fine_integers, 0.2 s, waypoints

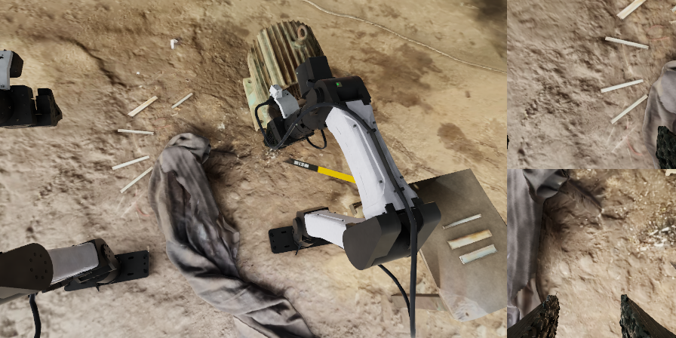R 223 -191 213, 22 36 -91, 35 -89 -27, 42. L 272 307 320, 46 0 -89, -1 -100 -1, 94. Camera -103 -22 778, 40 -16 -90, -18 -98 10
22253,-19079,21328,-27448,-4551,-3972,4170,27226,30722,32016,-30445,190,-7448,9400

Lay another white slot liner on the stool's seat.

24196,-14980,19512,-26572,-6350,-3670,4266,27220,30716,32033,-30444,199,-7455,9400
